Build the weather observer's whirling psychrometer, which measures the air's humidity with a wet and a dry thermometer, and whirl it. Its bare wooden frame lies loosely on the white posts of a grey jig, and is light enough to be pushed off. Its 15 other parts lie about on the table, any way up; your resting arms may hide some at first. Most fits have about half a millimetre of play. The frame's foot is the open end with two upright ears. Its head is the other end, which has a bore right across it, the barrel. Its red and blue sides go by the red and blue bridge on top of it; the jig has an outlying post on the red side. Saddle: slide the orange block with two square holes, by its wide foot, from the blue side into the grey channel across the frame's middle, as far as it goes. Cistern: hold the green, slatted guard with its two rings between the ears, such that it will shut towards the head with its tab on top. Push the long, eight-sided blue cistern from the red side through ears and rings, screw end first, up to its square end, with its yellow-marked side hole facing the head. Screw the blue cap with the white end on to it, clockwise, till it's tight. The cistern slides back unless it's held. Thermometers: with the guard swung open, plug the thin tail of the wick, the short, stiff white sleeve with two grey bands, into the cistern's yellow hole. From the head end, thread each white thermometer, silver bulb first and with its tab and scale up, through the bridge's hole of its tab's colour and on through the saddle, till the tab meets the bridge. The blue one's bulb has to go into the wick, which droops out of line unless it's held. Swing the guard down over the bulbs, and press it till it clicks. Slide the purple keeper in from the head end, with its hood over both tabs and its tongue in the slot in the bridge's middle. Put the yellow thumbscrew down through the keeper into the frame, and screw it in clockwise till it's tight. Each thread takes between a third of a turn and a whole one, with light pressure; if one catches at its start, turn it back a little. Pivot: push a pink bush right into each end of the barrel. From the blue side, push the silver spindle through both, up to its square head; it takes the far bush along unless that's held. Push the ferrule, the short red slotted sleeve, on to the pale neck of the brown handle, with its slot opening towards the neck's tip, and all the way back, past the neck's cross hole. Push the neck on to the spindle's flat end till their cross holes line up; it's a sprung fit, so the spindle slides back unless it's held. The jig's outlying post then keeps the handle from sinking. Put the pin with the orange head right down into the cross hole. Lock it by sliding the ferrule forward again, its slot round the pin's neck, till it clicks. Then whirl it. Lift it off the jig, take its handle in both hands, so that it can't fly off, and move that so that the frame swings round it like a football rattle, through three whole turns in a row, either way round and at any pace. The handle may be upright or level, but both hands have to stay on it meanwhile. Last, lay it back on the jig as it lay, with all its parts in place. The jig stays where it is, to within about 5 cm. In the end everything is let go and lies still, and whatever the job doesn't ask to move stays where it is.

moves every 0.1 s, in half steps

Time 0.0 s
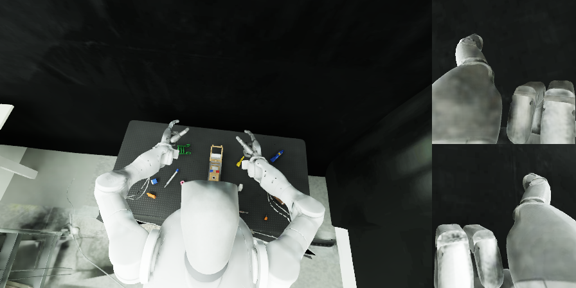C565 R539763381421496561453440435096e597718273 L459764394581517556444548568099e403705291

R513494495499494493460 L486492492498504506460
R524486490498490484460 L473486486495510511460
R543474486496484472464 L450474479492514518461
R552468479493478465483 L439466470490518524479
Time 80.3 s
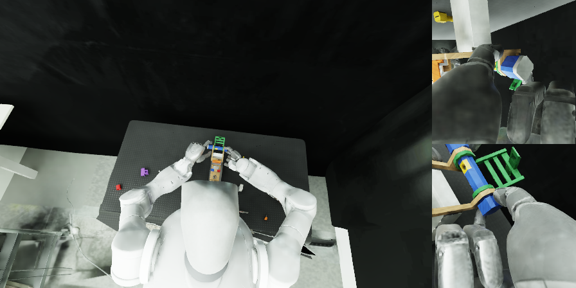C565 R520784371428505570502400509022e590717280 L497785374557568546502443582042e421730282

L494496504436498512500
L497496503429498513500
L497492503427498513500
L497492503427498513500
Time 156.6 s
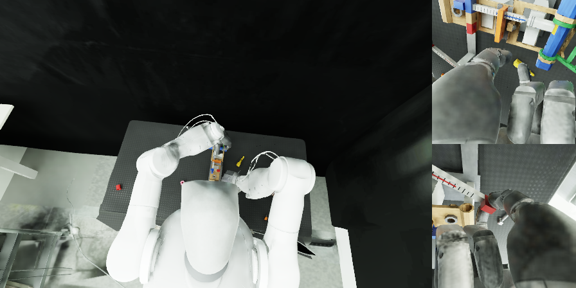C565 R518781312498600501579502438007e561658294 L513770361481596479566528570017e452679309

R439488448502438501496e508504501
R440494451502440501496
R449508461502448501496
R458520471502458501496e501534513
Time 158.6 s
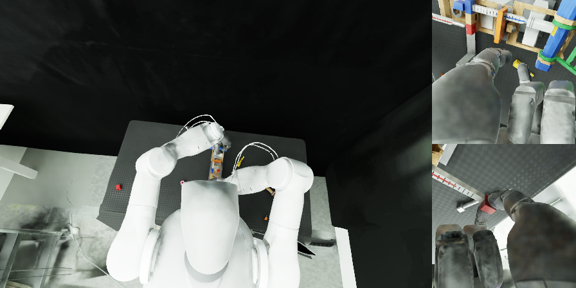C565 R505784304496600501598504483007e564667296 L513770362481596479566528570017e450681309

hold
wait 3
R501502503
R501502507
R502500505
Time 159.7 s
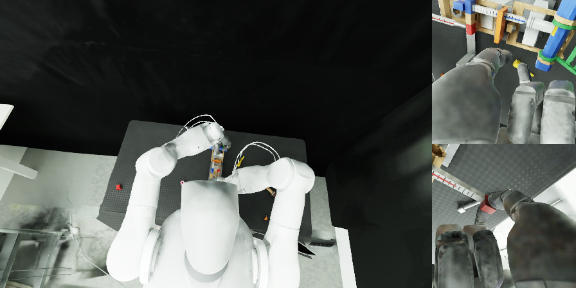C565 R505785305496600501598504483007e566668296 L513770362481596479566528570017e450681309

hold
R500500504
R501500509499500497496
R500500511
R502500512e515512500
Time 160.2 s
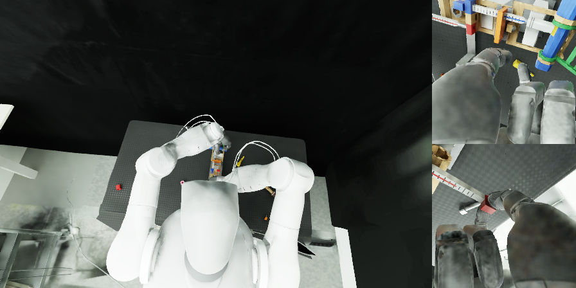C565 R506785307497600501599503483007e566668296 L513770362481596479566528570017e450681309

R501500507e518512499
hold
hold
hold
R500502504
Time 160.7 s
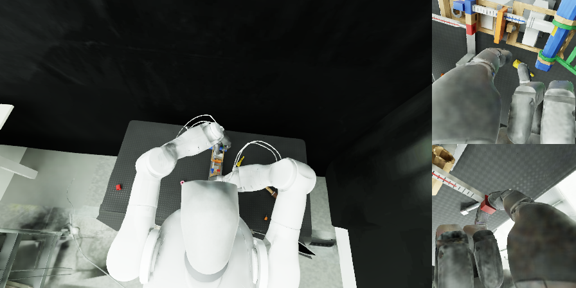C565 R506785308497600501598503483007e567669296 L513770362481596479566528570017e450681309

R501500509
R502500512
R501500513
R502500512
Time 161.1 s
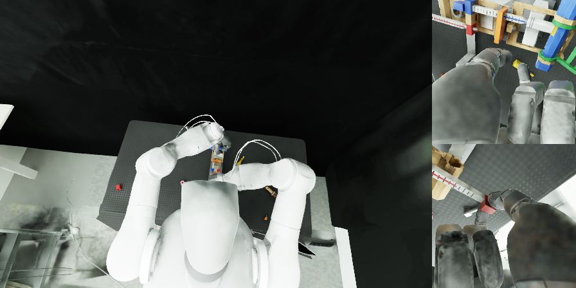C565 R506785310498600501599502483007e568670296 L513770362481596479566528570017e450681309

R500500511e513510499
R500500511e513512499
R503500512500498500496
R502500512
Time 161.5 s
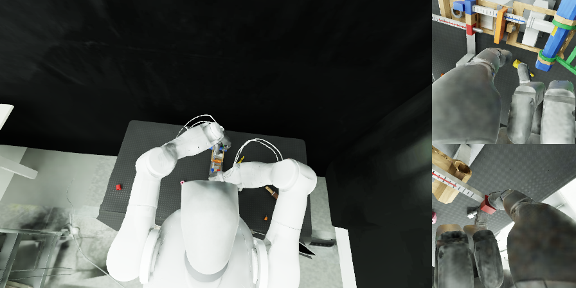C565 R507785313498600501599502484007e569671296 L513770362481596479566528570017e450681309

R500500511
R500500506
hold
hold
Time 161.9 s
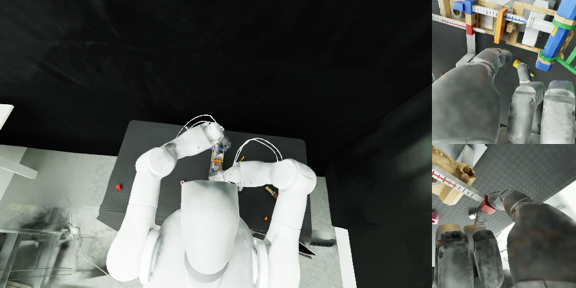C565 R507785314498600501599502484007e569671296 L513770362481596479566528570017e450681309

hold
R500500504
R502500512
R502500512
R502500512
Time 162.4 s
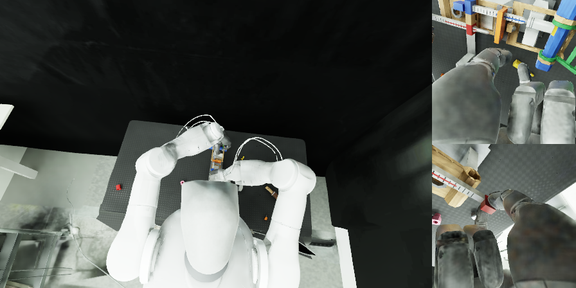C565 R507785316498600501599502484007e569672297 L513770362481596479566528570017e450681309

R502500512
R502500512
R501500507
hold
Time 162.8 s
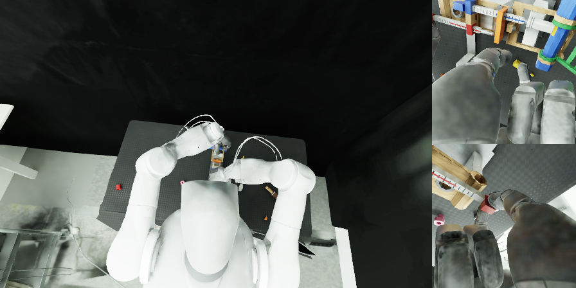C565 R507785318498600501599502484007e569672297 L513770362481596479566528570017e450681309

hold
hold
R500500504
R501500509
R502500512
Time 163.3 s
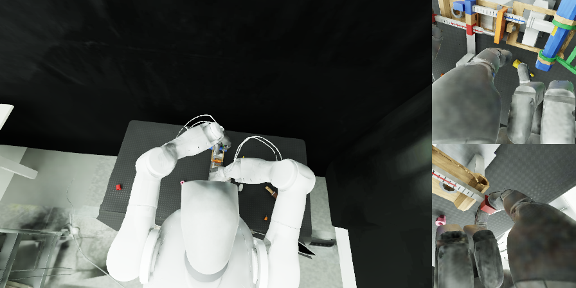C565 R507785319498600501599502484007e569673297 L513770362481596479566528570017e450681309

R502500512
R501500509
R501500509
R501500507
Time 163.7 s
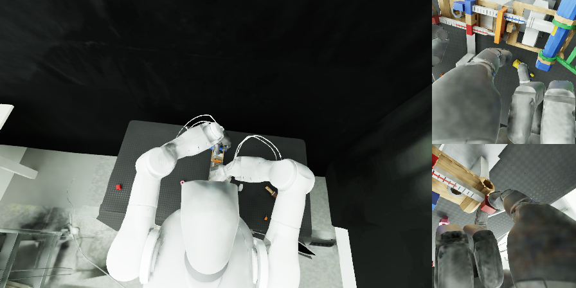C565 R508785321498600501599502484007e568673297 L513770362481596479566528570017e450681309

hold
hold
hold
R500500504
R501500509
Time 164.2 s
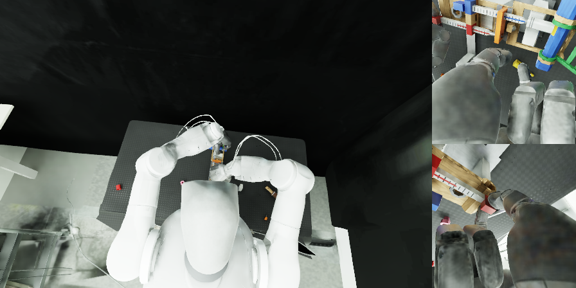C565 R508785322498600501599502484007e568674297 L513770362481596479566528570017e450681309

R502500512
R502500512
R502500512
R501500513
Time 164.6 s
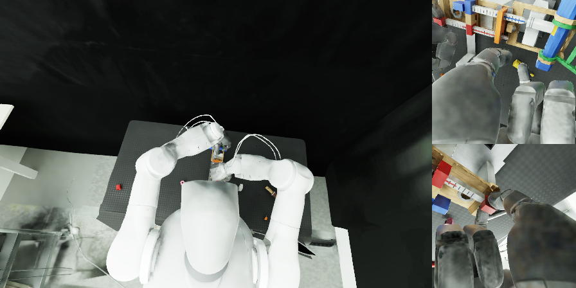C565 R508785324498600501599502484007e568674297 L513770362481596479566528570017e450681309

R501500513
R502500512
R502500512
R502500512
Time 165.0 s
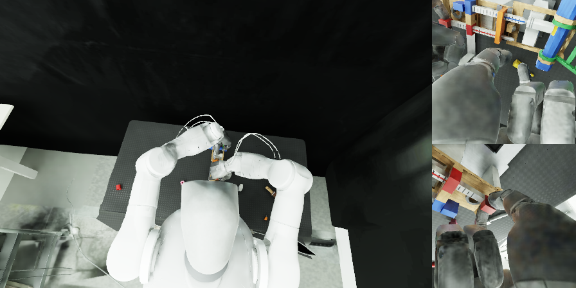C565 R508785327498600501599502484007e568675298 L513770362481596479566528570017e450681309

R501500507
hold
hold
hold
R500500500500498500514
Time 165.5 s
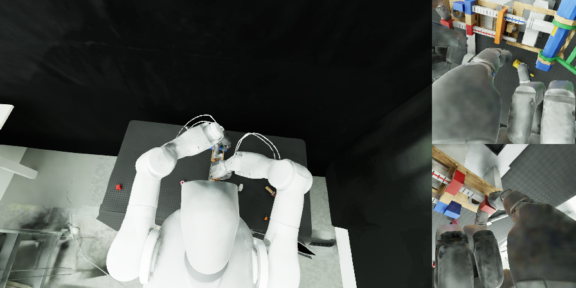C565 R508785327498600501599502484007e568675298 L513770362481596479566528570017e450681309

R500500500500500500507
R501498503500500500511
R503496503500500500508
R501498503500500500505
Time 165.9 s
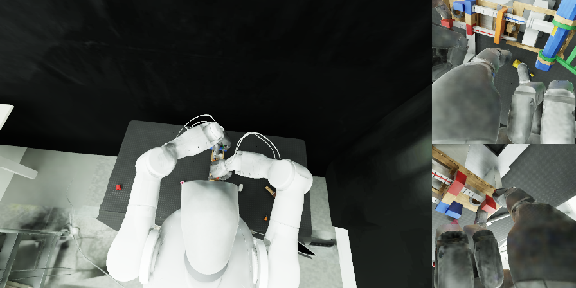C565 R509784328498600501599502484018e568675297 L513770362481596479566528570017e450681309

hold
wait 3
R500482500
R500464500
R503472482507506503500
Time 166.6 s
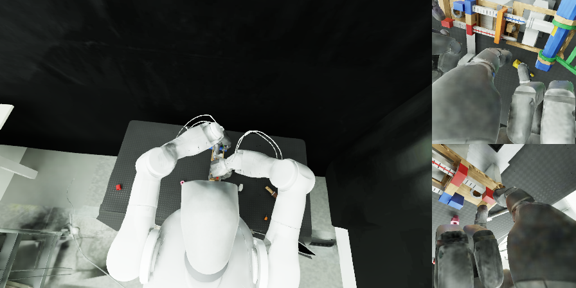C565 R508780327497600502599503484018e569672297 L513770362481596479566528570017e450681309

R506488461515510506500
R507514468516510504488
R505534483512508503488
R503534493
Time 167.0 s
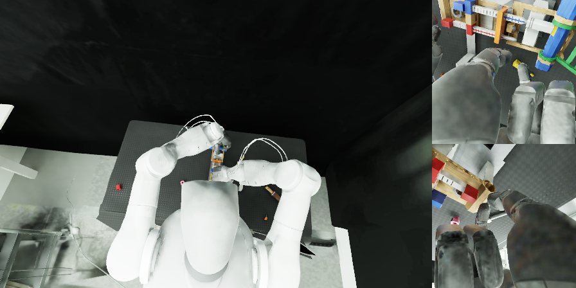C565 R509784321495599511597508478004e572671295 L513770362481596479566528570017e450681309

R501524503
R501512503
R500504500
hold
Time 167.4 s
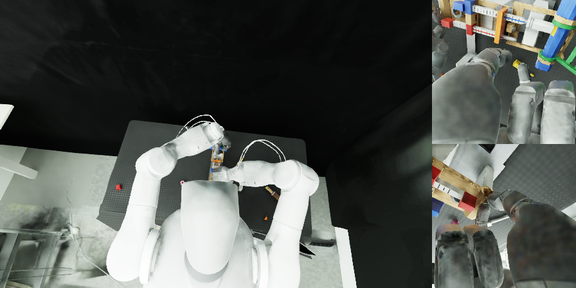C565 R510786322495599511597508478004e571673296 L513770362481596479566528570017e450681309

hold
R500498504
R501498509
R501500513
R501500513
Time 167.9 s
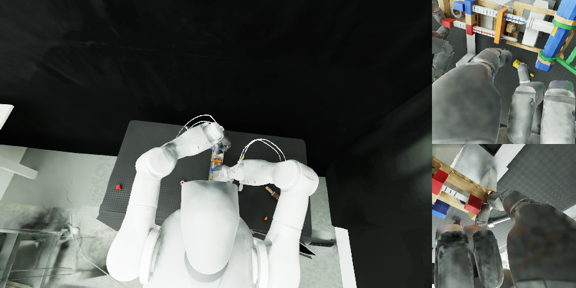C565 R510786324495599511597508478004e571673296 L513770362481596479566528570017e450681309

R501500513
R500500515
R500500515
R503500514
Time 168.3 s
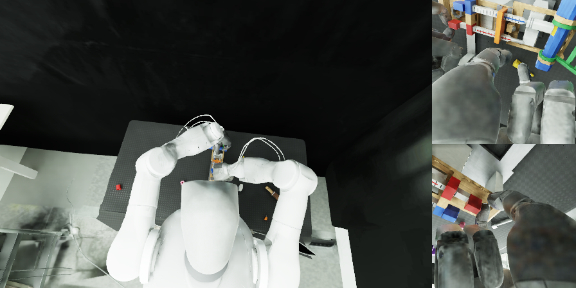C565 R510786327495599511597508478004e571674296 L513770362481596479566528570017e450681309

R503500514
R500500515
R500500515
R501500513
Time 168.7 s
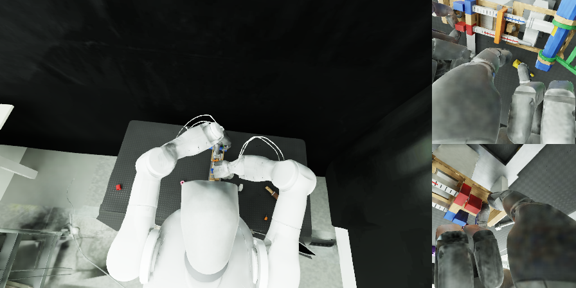C565 R511786330495599511597508478004e570675297 L513770362481596479566528570017e450681309

R501500507
hold
hold
hold
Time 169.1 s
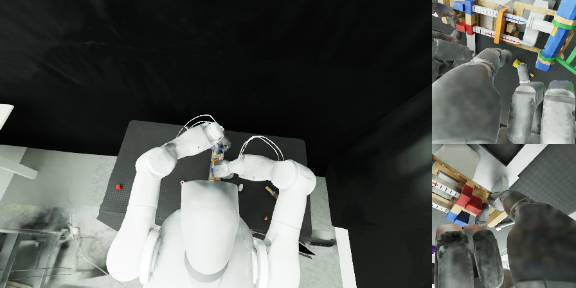C565 R511786331494599511597508478004e571675297 L513770362481596479566528570017e450681309

R499480493 L512500507501494492521
R499464487 L522498514502486486521
R506460502491522507500 L531498524500474478511
R512464518482544512500 L541496532501464472500
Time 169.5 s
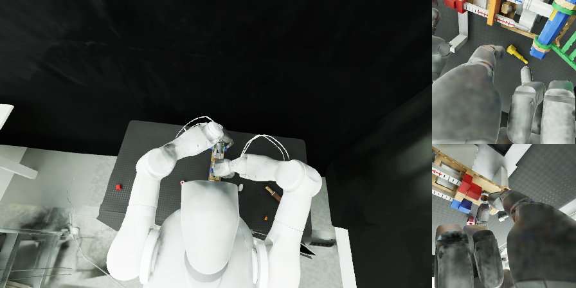C565 R511779331492599507594510466004e574671295 L518770366497598479558519579037e449685309

R518476525477558512516 L535498541497454471500
R516486529475564513516 L528500547495448470500
R518494529474566515508 L517504548494444469500
R518498529473566517500 L508506549491442470500
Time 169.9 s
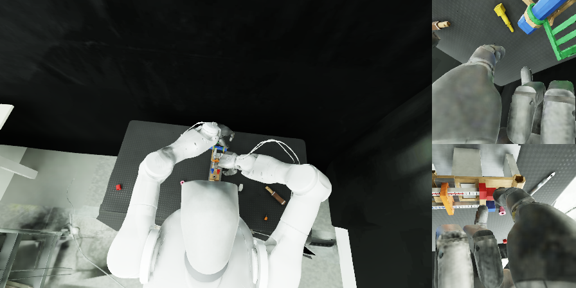C565 R514776337481598495566509425018e582673292 L524770376527594480526513596037e447692308

R516502529474568515500 L493512547487440475500
R516504529474566515500 L484518543483440478500
R517506527474566515500 L473524538483440480500
R518510529474566515500 L466530534480442481500
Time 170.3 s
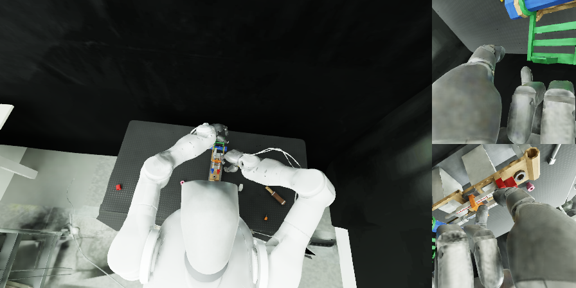C565 R517777343465593490520496402018e588679289 L519773385550585487485524596037e447700306

R516512529474566515500 L466532523482454486500
R516514529474566515500 L472530510484464491500
R517516527476566516500 L481524499491482496500
R516518529476566516500 L489520491
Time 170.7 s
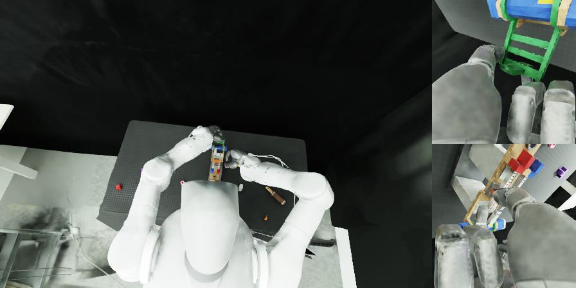C565 R521779350450586494472477407018e591685288 L514779387558581491467534588037e446704305

R516522529473566517500 L494510493
R514524528473566517500 L496504498
R514528528474564515500
R512530527476564516500e473518517
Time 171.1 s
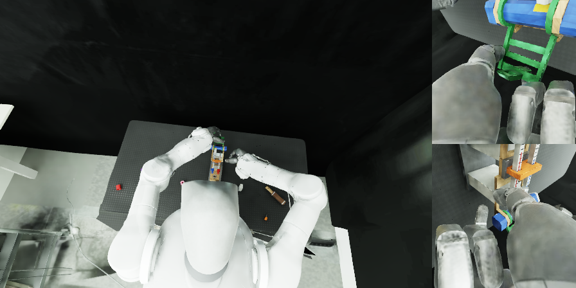C565 R524785356439579506436455438018e589692289 L514780386558581490467534588037e445705305

R510532522479554513500e468510519
R507528520485540509500
R503518508491520505500
R498506499
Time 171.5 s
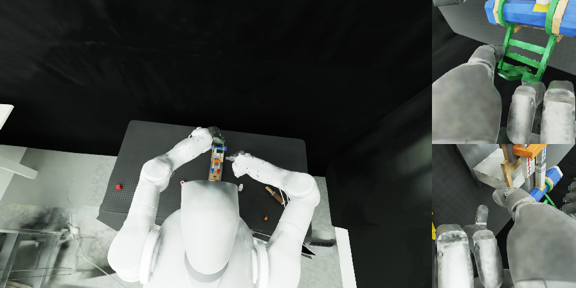C565 R525789359437577514426447459018e585695291 L514780386558581490467534588037e445705305

hold
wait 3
L497496497
L494494493500498500500
L494480493
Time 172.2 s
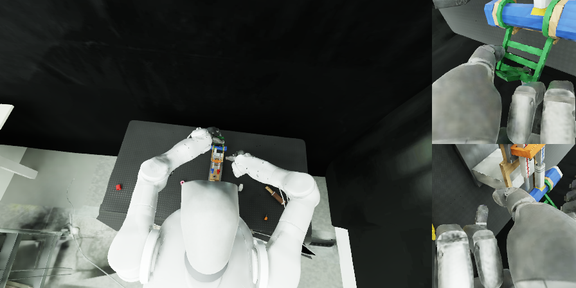C565 R525789359437577514426447459018e585695291 L513779385557581491466534588037e442704305

L498468490
L496464490
L497466486
L496468483
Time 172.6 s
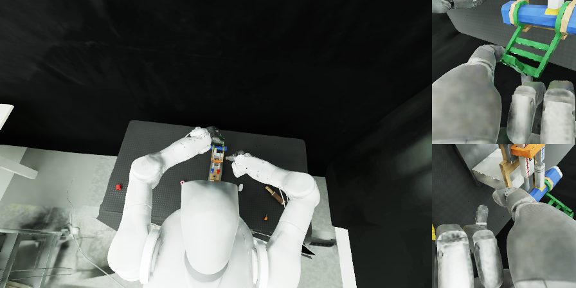C565 R525789359437577514426447459018e585695291 L512772382557581491466533588037e436699306

L496470479e474464506
L497474477e475460507
L497474477
L495478472
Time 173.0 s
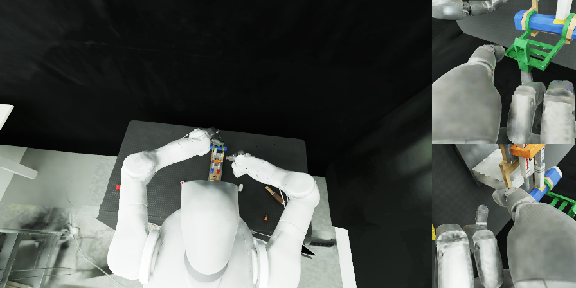C565 R525789359437577514426447459018e585695291 L512768377557581491466534588037e431694307

L495482470
L495486470e482464501
L494488467e486458503
L496488468
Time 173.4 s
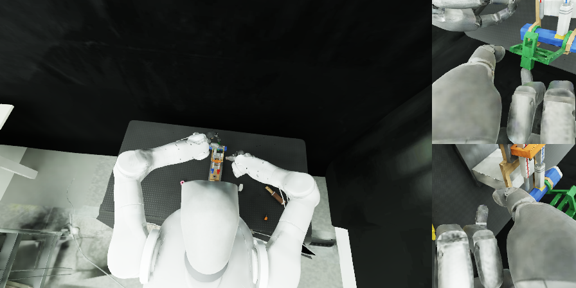C565 R525789359437577514426447459018e585695291 L511765369557581491466534588037e426687307

L495496465
L495502465
L495504465e499466502
L495508465e505460504
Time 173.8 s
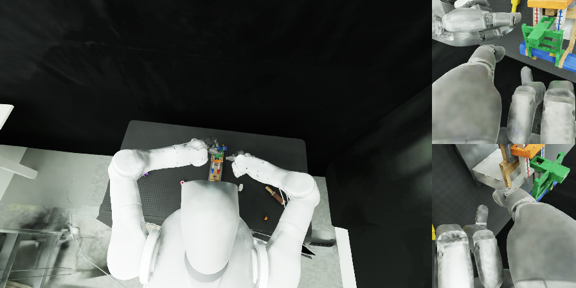C565 R525789359437577514426447459018e585695291 L509766362557581491466534588037e423684306

L500506470
L498514469
L497518471
L499516478e516478504
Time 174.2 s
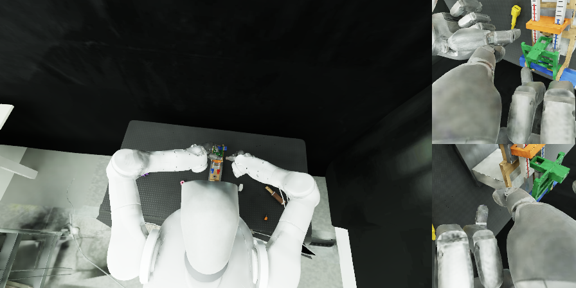C565 R525789359437577514426447459018e585695291 L509769356557581491466534588037e423682306

L499512487e523470508
L504498495
L502500496
hold
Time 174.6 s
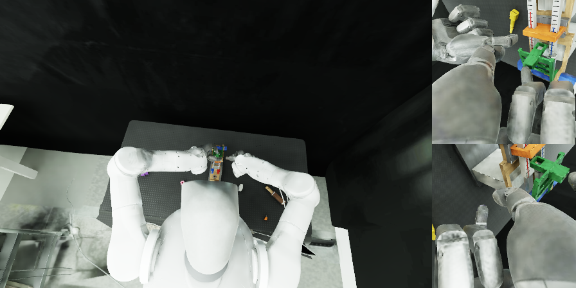C565 R525789359437577514426447459018e585695291 L509770354557581491466533588037e426679307

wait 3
L502502496
L502506494
L501508492
L501508492e518484503
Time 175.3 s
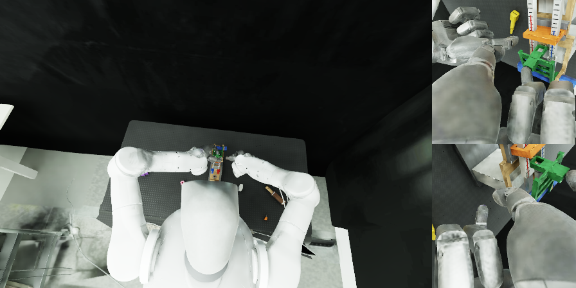C565 R525789359437577514426447459018e585695291 L509771353558581491466534588037e426679307

L501508492e522480505
L503504493
L501508492
L501508492
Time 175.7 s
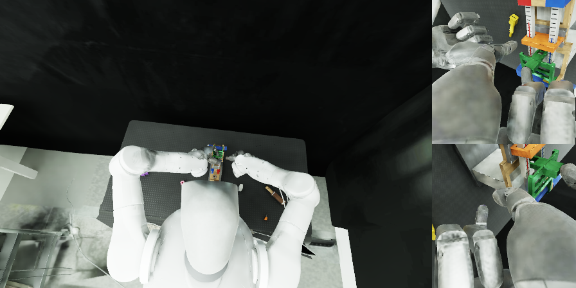C565 R525789359437577514426447459018e585695291 L509773352558581491466534588037e429677308

L500504496e512490503
L501502498e512488503
hold
hold
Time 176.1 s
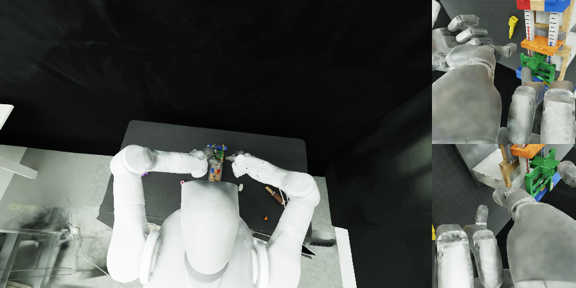C565 R525789359437577514426447459018e585695291 L509773351558581491466534588037e430675308

hold
L498476499
L496452498
L449472498503504508495
L404504492505506515495e469454485
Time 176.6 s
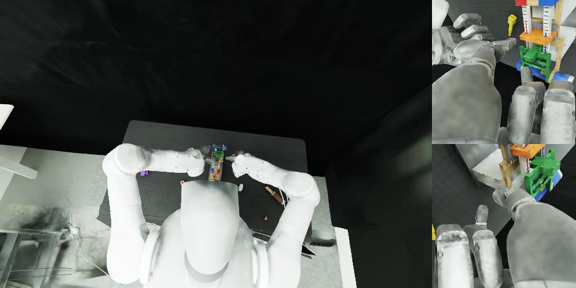C565 R525789359437577514426447459018e585695291 L502768350554584491467531589036e425669306

L380520491505506519500e466458483
L373524492507508520500
L368530490507510520500
L368530490507510520500
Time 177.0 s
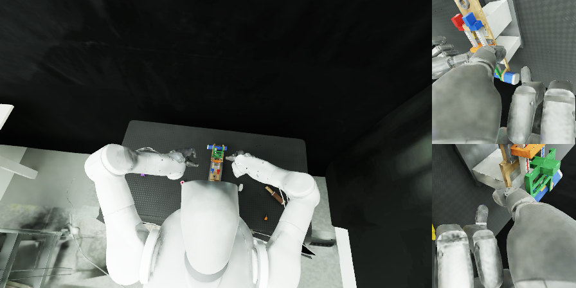C565 R525789359437577514426447459018e585695291 L474774348540591492469522592034e417663302

L368530488507508520500
L368530488506508522500
L370530489506508522500
L369530490507508520500
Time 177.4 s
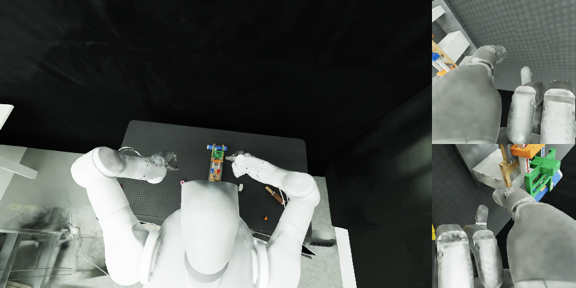C565 R525789359437577514426447459018e585695291 L446781345524597494472513595034e411662298

L368530490507508520500
L368530488507508520500
L368532488506508522500
L368532488504508521500
